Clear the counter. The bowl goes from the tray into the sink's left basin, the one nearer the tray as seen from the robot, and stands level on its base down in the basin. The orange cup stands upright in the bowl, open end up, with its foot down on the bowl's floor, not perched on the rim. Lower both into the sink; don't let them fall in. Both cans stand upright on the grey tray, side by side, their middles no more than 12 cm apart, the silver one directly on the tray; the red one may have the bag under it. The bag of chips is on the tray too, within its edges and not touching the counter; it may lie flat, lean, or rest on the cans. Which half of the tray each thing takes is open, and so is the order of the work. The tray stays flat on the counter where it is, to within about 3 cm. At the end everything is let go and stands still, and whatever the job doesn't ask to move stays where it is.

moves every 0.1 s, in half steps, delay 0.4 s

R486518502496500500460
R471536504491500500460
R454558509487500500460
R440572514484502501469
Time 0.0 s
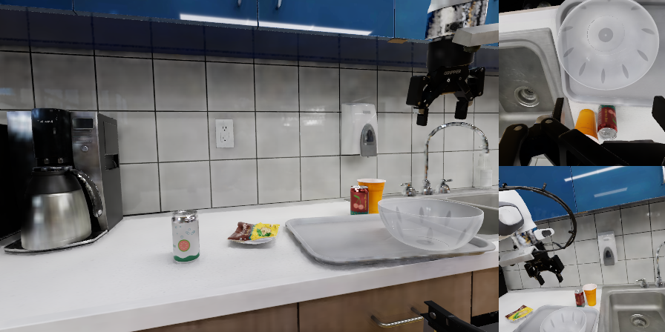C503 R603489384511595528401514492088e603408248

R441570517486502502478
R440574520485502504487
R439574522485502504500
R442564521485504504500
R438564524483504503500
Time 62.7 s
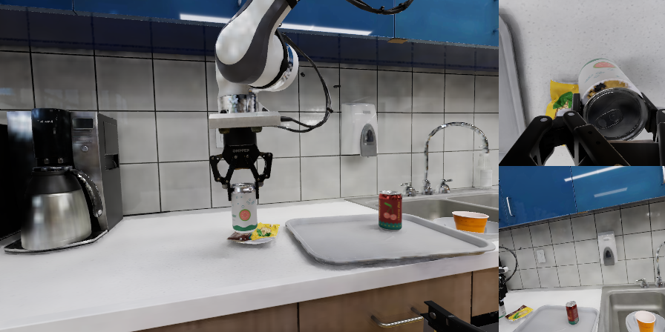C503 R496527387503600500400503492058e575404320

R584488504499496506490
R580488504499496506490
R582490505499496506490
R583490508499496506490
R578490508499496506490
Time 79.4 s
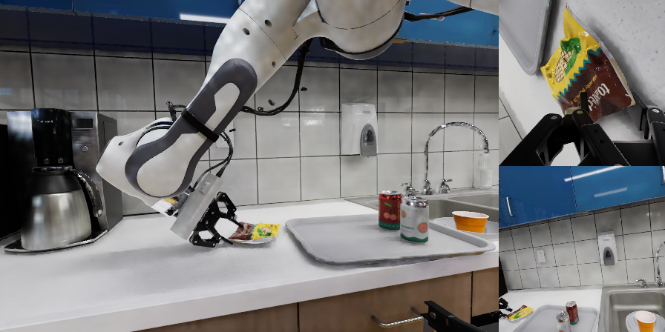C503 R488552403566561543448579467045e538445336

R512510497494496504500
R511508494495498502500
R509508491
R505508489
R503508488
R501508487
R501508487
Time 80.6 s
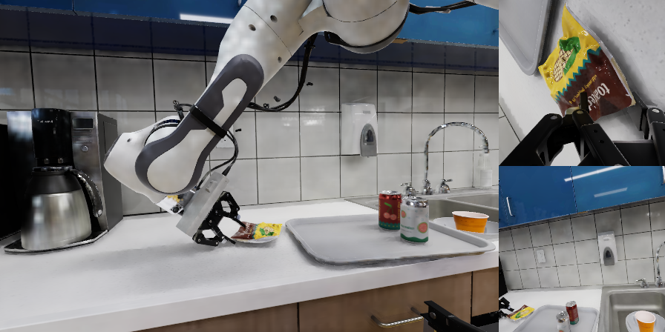C503 R490552404564563544447577465045e540443337

R500506491497500501460
R498500495500500500467
R497496496500502500477
R495496497499502502485
R495496497499502502486
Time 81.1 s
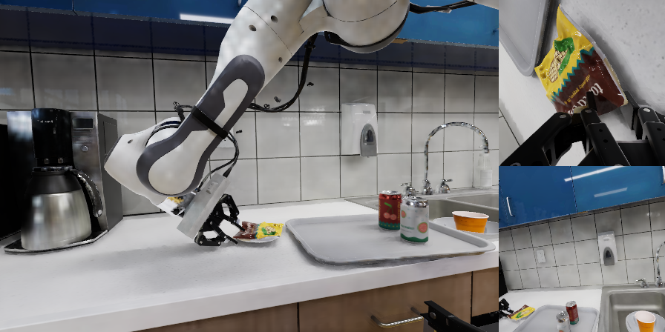C503 R490553403564564544447577464028e540443337

R495496496499502502486
R495498496
R495498496
R495498496
R495498496
R495498496
R495500496
R495500496
R495500496
R496500494
R496502494
R498502495
R498502495
R498502495
R498502495
R498502495
R498504495
R497504496
R497504496
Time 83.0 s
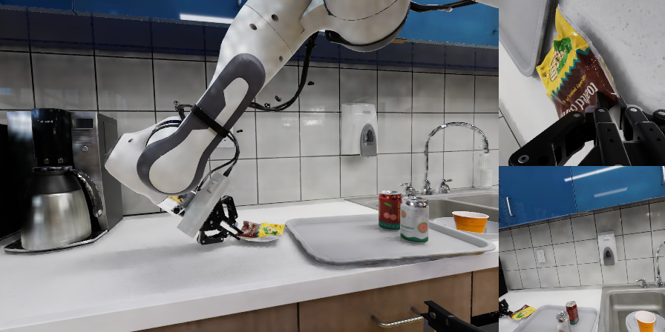C503 R490553403564564543447577464012e540442336

R497504496
R493480492
R485456489
R479416484
R475382482
R502364481503498495491
R529358480503498495495
R568390486503498493500
R600422489502500492500
R611450494502500492500
R615476499501498494496
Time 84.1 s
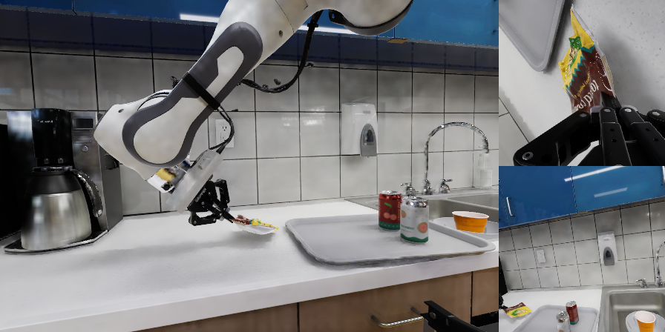C503 R486539400562567542444575463004e543435334

R615490500
R606494499
R606498501505496498496
R604498504507496499496
R599498506509496500496
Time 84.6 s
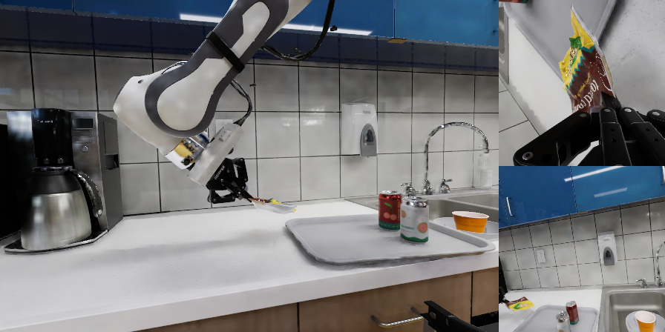C503 R500529398564565541446576464004e551423330

R600500513509496500496
R601502516509494500496
R595502518509494500496
R595508520510494498497
R591512518510494498497
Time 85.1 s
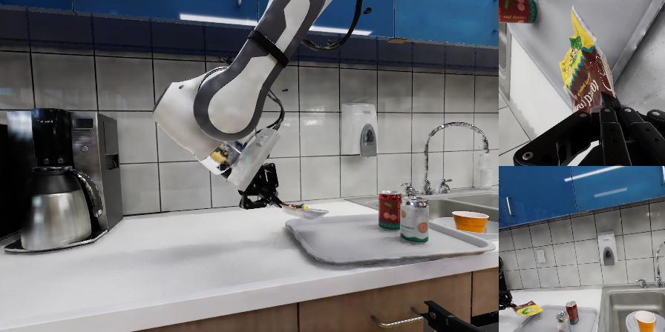C503 R518533396564566539446575462004e560415328

R582514518509494500497
R558506518509494500497
R544506518509494500497
R533506520509492500497
R527508522509492500497
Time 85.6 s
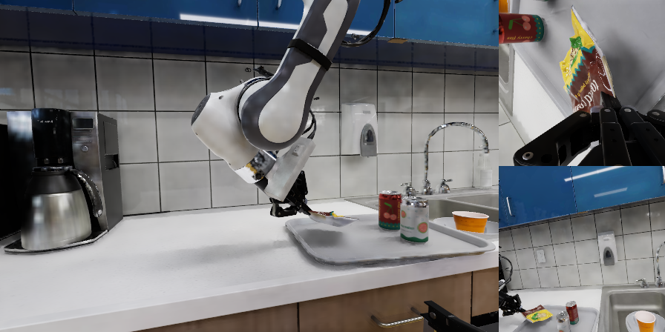C503 R535538397565566539446575463003e566411327

R525508523509494500497
R520506523509494500497
R513502524507494499497
R507504523507494499497
R502508523506494501497
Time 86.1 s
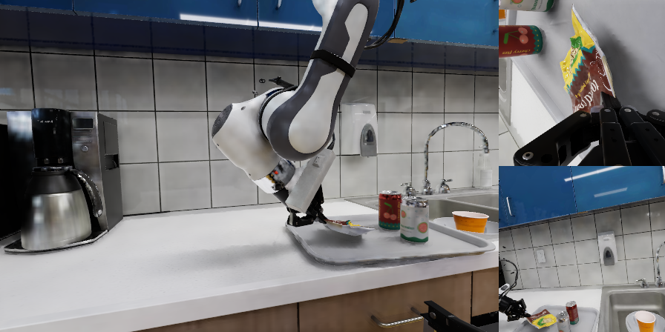C503 R543543396564566539446575463003e568410327

R501514522506494501497
R501520522506494501497
R499520522504494500497
R499520522504496500497
R497518521
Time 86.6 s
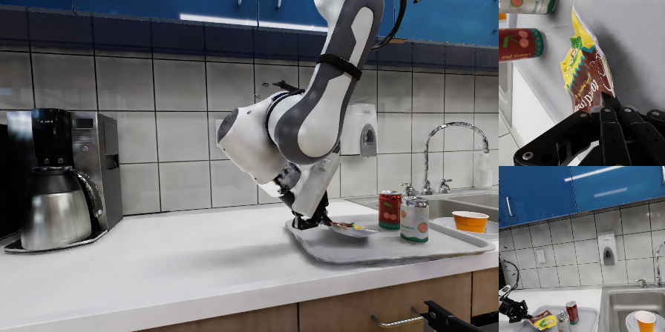C503 R545544396565565540446576463003e568410327

R497518521
R497518521
R497518521
R497518521
R497516521
R497516521
R497516521
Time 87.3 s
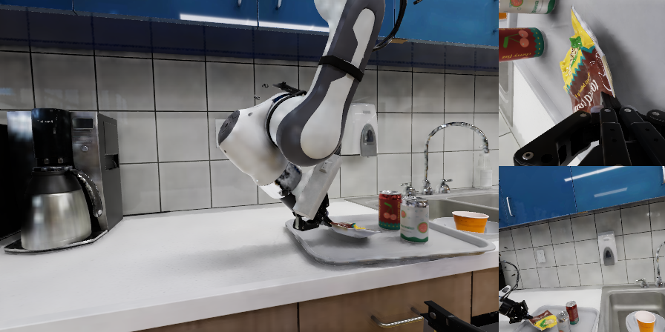C503 R546545397565564541447576464003e568410327

R497516521
R495516520
R495516520
R495516520
R495514520
R495514520
R495514520
R495514520
R495514520502496501533
R496514518502496501533
R496510514502498501531
R497496512503498499523
R492484512504498497514
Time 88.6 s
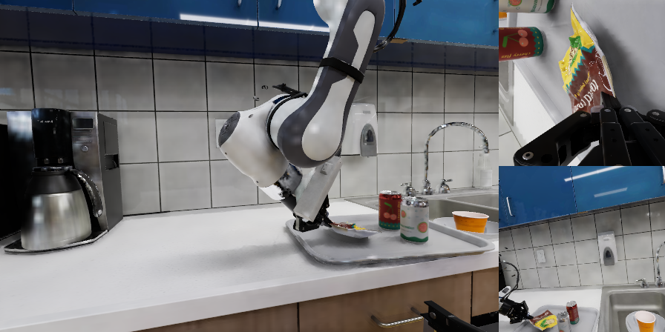C503 R546545397564564542447577464004e568410328

R490478511505498498505
R492476512
R493476510
R493476510
R494476508
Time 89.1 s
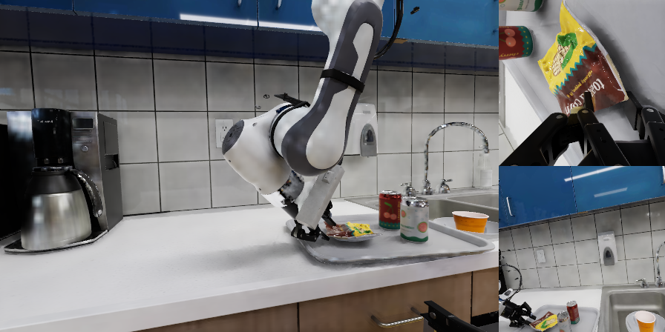C503 R546550398563566541446576463037e567412330

R495478506
R498480504
R500482500
R480472486
R460462472
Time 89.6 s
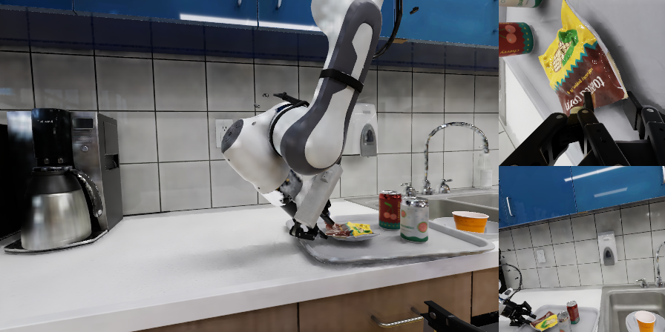C503 R545549399563565542446576463037e567412330

R446428459
R441396451
R455372455500502496540
R473362463498502495540
R491380472498502495540
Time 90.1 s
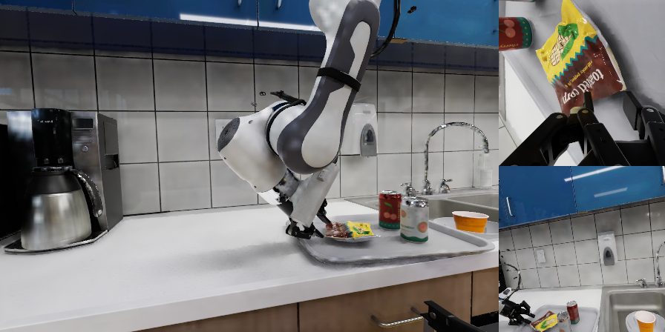C503 R542548398562565543446576463037e567412329

R503404475496502494539
R511438476496502494530
R514464475494502493521
R514478475494502493512
R514484475494502493500
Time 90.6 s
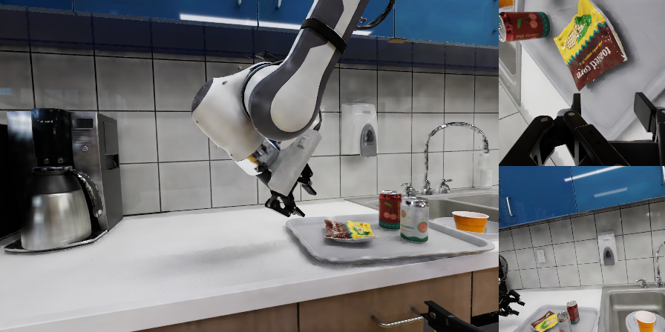C503 R532531394562565545445576465062e569407321

R514484475494502493500
R514484475494502493500
R514484475494502493500
R514484475494502493500
R514484475494502493500
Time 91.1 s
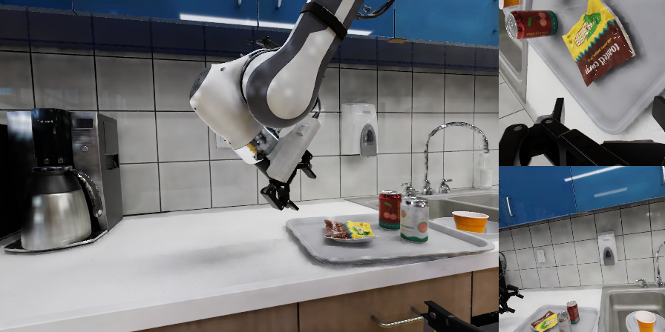C503 R532527394561565545445576465088e570405318

R511484481
R509486486
R506490492
R504494497
hold
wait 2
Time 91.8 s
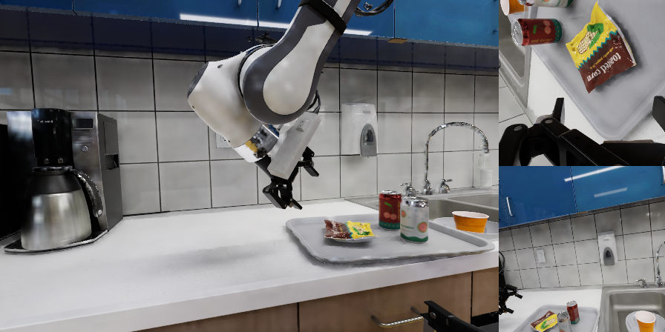C503 R533525392564564543447577464088e571404317

hold
hold
hold
hold
hold
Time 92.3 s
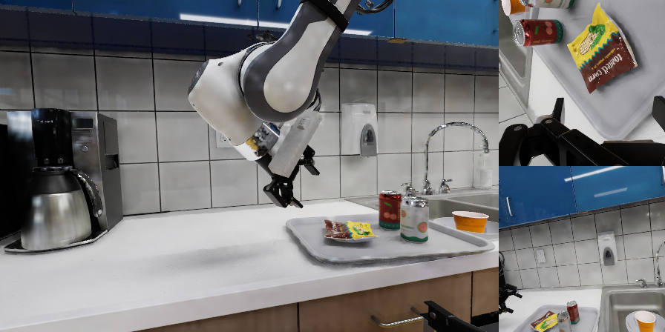C503 R534524391564564543448577464088e571404317

hold
hold
hold
hold
hold
